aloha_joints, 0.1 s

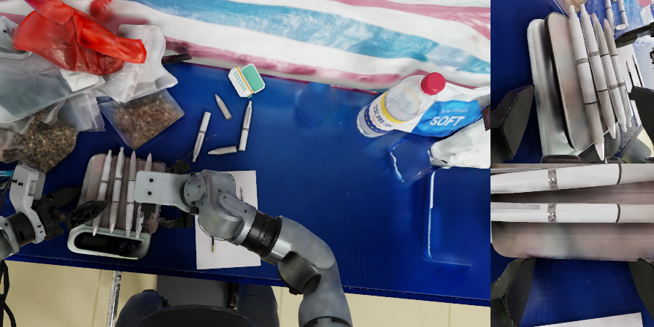R joints -62 -10 53 7 2 62 50, 242 65 14, 0 46 -89, 100 -7 -4, 76. L joints -3 54 10 2 -64 52 -43, 232 192 43, 49 -72 -49, -28 -66 70, 82. Camera 166 23 856, 17 -11 -98, 4 -99 12
[-0.046, 0.947, 0.181, 0.036, -1.111, 0.911, -0.747, 1.00, -1.088, -0.179, 0.930, 0.121, 0.041, 1.088, 0.866, 0.93]

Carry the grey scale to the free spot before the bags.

[-0.025, 0.958, 0.178, 0.049, -1.120, 0.926, -0.797, 1.00, -1.084, -0.154, 0.946, 0.101, 0.030, 1.066, 0.842, 0.92]
